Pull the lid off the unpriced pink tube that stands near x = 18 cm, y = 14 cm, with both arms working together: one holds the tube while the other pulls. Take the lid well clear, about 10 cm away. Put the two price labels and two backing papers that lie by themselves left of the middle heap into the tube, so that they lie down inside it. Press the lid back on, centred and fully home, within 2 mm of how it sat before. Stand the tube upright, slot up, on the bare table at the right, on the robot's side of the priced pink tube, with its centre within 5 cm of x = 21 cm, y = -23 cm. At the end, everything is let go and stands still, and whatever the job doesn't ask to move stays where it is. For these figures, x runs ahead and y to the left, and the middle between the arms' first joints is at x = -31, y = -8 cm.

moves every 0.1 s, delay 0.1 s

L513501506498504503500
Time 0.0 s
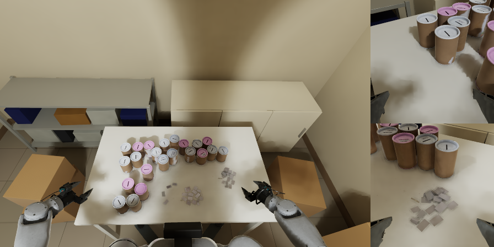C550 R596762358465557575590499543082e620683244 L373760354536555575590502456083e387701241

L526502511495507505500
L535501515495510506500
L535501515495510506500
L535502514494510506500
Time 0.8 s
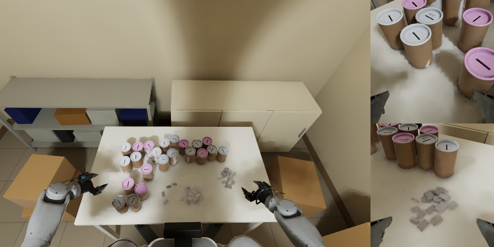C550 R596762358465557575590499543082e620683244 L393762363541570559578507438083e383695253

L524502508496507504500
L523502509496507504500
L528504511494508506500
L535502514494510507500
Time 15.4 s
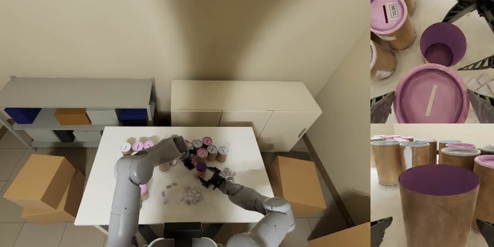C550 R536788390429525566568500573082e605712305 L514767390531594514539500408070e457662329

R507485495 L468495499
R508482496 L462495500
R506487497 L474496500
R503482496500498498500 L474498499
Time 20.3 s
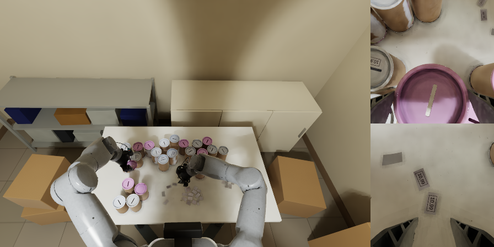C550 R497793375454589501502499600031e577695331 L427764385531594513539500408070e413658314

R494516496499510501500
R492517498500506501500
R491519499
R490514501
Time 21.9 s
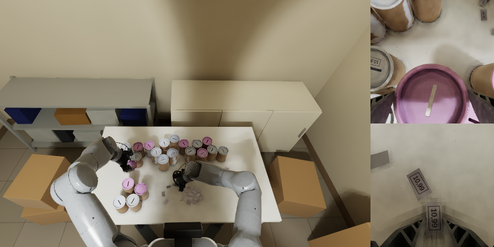C550 R493803373454589505512501599014e574702331 L427764385531594513539500408070e413658314

R528451516500501493490
R532448522501502492490
R534451521501502491490
R535452522500501489490
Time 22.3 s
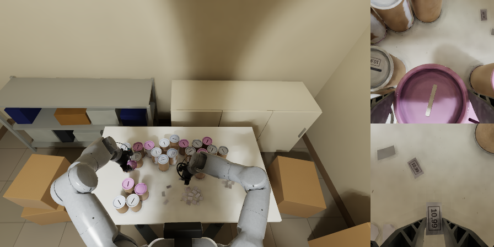C550 R505786377464593503513502599014e579689330 L427764385531594513539500408070e413658314

R535452521500501489490
R533466523501502488490
R531481521500502487490
R527490516499501488490
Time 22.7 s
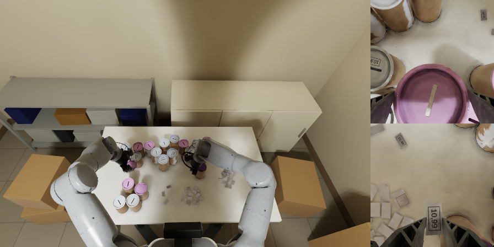C550 R519772385480598502516502599014e579678330 L427764385531594513539500408070e413658314

R521495514500500492490
R516499512501500496490
R513501509501500497490
R511501507
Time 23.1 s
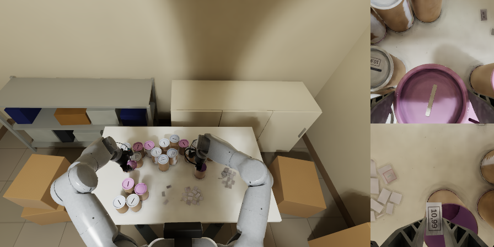C550 R528771389491600501516500599014e575676331 L427764385531594513539500408070e413658314

R508501506500500498490
R507500505
R505500504
R505500504
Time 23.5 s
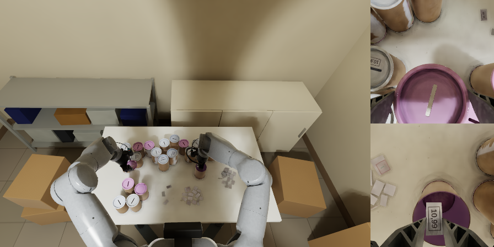C550 R531772391493600501517500599014e574676331 L427764385531594513539500408070e413658314

R505500504500500499490
R505500504
R503500503501500499490
R502500502
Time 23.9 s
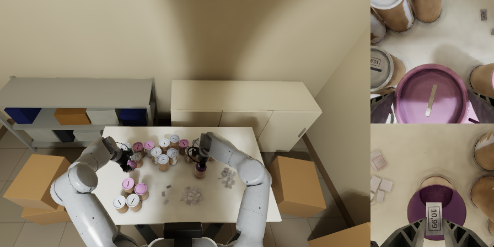C550 R533772392494600501517500599014e574676331 L427764385531594513539500408070e413658314

R501499502
R501498502
R500498502
R500498502
R500498502
R500499502
R500499502
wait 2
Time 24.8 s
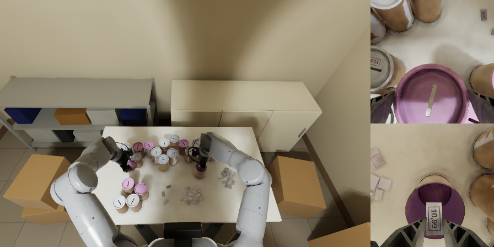C550 R534773393495600501517500599014e574677332 L427764385531594513539500408070e413658314

hold
R499512501
R498525501
R498535497
R498536497
R498526497
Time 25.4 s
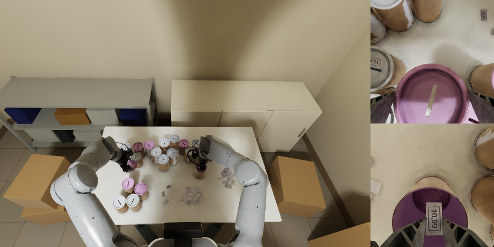C550 R534782394495600502517499599014e572682333 L427764385531594513539500408070e413658314

R498516497
R498507499499500500514
R498503499499500500506
R498502498
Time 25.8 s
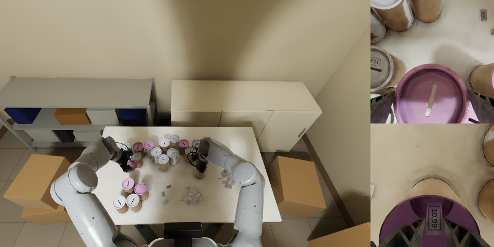C550 R534787394495600502517499599019e571686333 L427764385531594513539500408070e413658314

R499502498
R499502498
R499501498
hold
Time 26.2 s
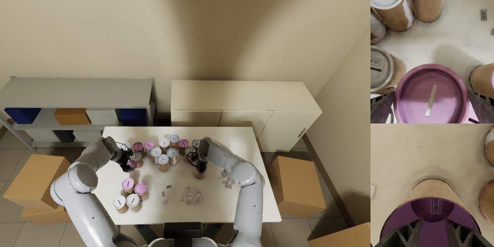C550 R534787393495600501517500599020e571685333 L427764385531594513539500408070e413658314

R500485499
R500469500
R501462504
R501464503
R487476496501496504500
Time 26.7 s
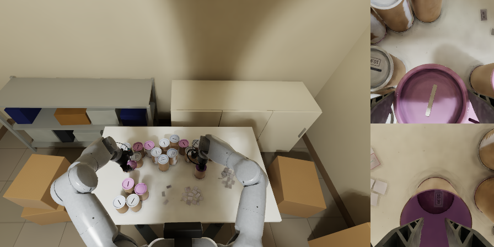C550 R533777392495600500517501599020e572680332 L427764385531594513539500408070e413658314

R473486491501492508500
R473494490500492507500
R474501491500492507500
R470506489500491508500
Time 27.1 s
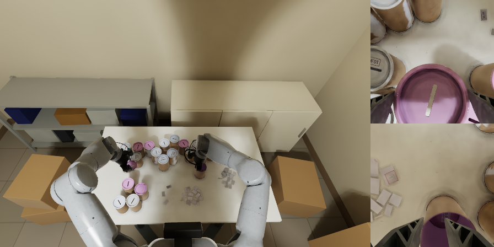C550 R524772389486599499507502600020e574677332 L427764385531594513539500408070e413658314

R469510486499491508500
R469513487499491508500
R469515487499491508500
R469517487499491508500
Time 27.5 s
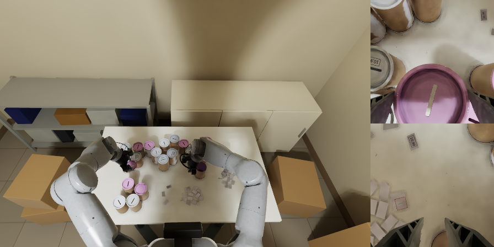C550 R512776384475597495493503600020e572681332 L427764385531594513539500408070e413658314

R470518488500491508510
R471519488500491508510
R473518488499492507506
R482513492499495504500
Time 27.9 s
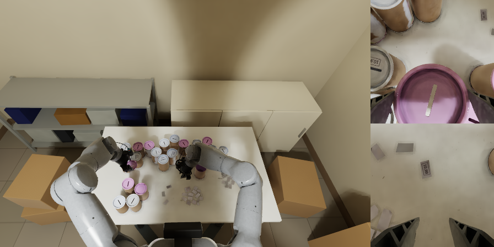C550 R500783378465593491479502598029e569687334 L427764385531594513539500408070e413658314

R485510494500495504500
R485509495500495504500
R486510495500496503500
R488508496500497503500
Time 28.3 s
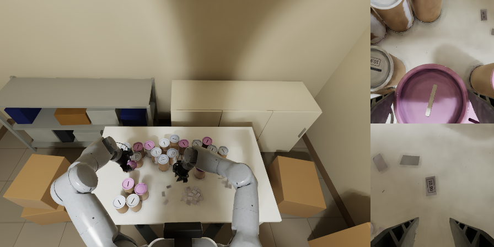C550 R494788375460591487472501596029e566691334 L427764385531594513539500408070e413658314

R490506496500497503500
R492505498500498502500
R494504498500499502500
R494503498500499502500
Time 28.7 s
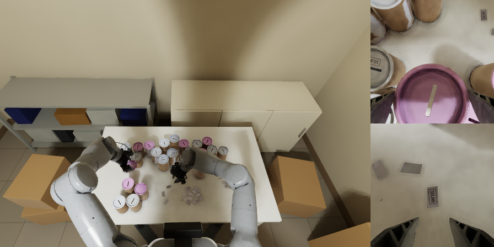C550 R490790374458589485468501595029e564694335 L427764385531594513539500408070e413658314

R495503499500498501500
R495502499
R495502498500499501500
R497502499
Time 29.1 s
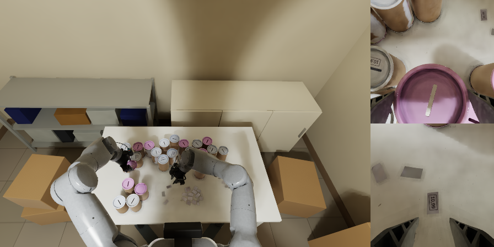C550 R488791373457589484466500594029e562695335 L427764385531594513539500408070e413658314

R498501500
hold
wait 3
R497513500500497500500
R494526498500494500500
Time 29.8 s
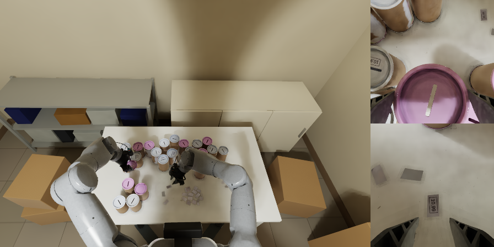C550 R487792373456588484465500594029e561697335 L427764385531594513539500408070e413658314

R492529494499496500500
R491525494
R493517496
R495512496
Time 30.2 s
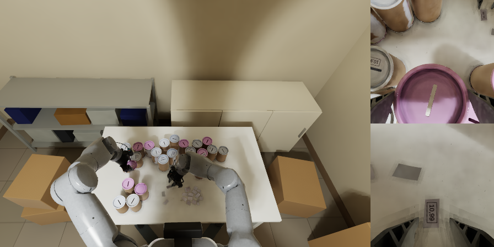C550 R484801372456588482461500592029e555703334 L427764385531594513539500408070e413658314

R498509498
R500508499
R501505500500500499477
R501503500500500499477
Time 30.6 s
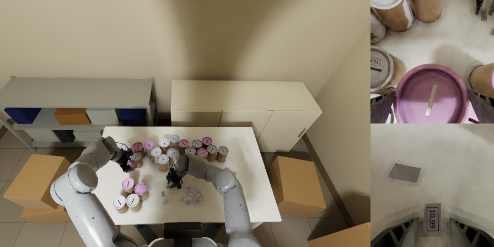C550 R483804371456588482461500592024e553706334 L427764385531594513539500408070e413658314

R501502499500499500488
R502502499500499500492
R502502499500500499492
R502502499500500499492
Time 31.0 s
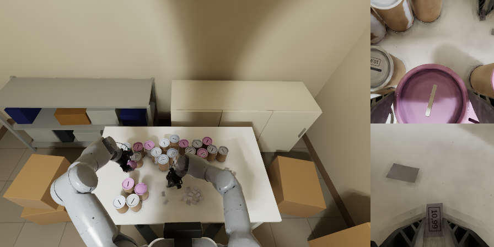C550 R483804371456588482461500592015e553705334 L427764385531594513539500408070e413658314

R506490500
R509478501
R519464510501502497490
R527456516502504495490
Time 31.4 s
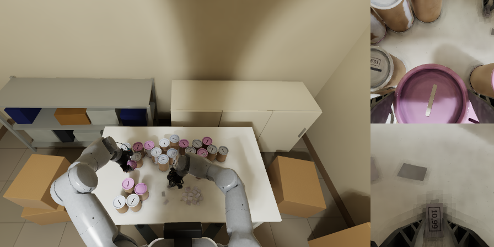C550 R486800371459589481461501592015e556701334 L427764385531594513539500408070e413658314

R532454519503505494490
R534456519503506493490
R535458519503506492490
R536458519504505492490
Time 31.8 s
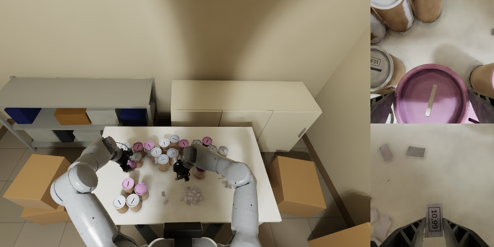C550 R499784377467593486468503595015e565688334 L427764385531594513539500408070e413658314

R539462520504506491490
R542467520504507489490
R539479518504507489490
R533489516504507490490
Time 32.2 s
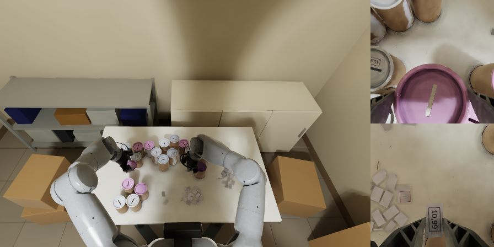C550 R515771384481598493477502597015e570678333 L427764385531594513539500408070e413658314

R529495513503506491490
R515496508502503495490
R511499507501501498490
R513501507501501498490
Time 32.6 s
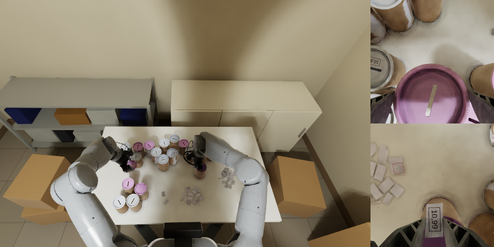C550 R524770389491600498483501599015e571675332 L427764385531594513539500408070e413658314

R514502507
R512502505500501499490
R510502504
R507501503500501499490
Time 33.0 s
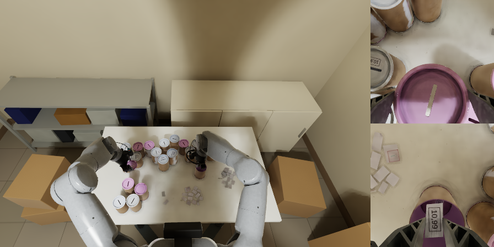C550 R529771391493600498484500599015e571676332 L427764385531594513539500408070e413658314

R506501503
R505501503
R504501502501500500490
R504500502
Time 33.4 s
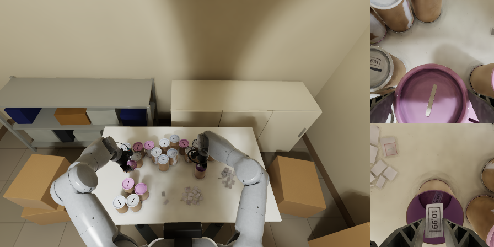C550 R532772392494600499485501599015e571676332 L427764385531594513539500408070e413658314

R505500503501501499490
R503499503
R501499502
R499498501
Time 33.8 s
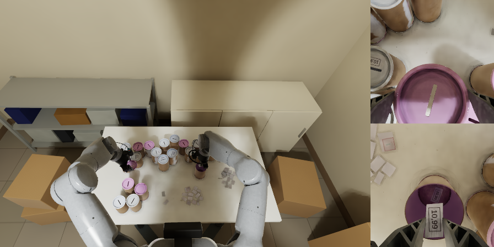C550 R534772393495600499486500599015e572677332 L427764385531594513539500408070e413658314

R499498501
R499499501
R499499501
hold
R499512501
R499525500
R499534497
R500534497
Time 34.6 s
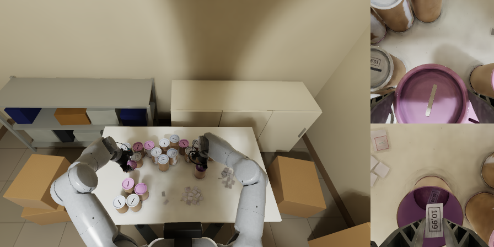C550 R533778394495600501486499599015e571679333 L427764385531594513539500408070e413658314

R500525497
R500517497
R499508499499499500514
R500504499499500500506
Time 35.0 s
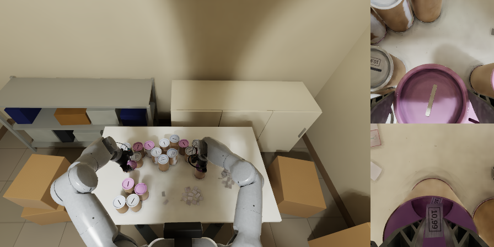C550 R533786393495600500486499599017e569685334 L427764385531594513539500408070e413658314

R500502499
R500502498
R500501498
R500501498
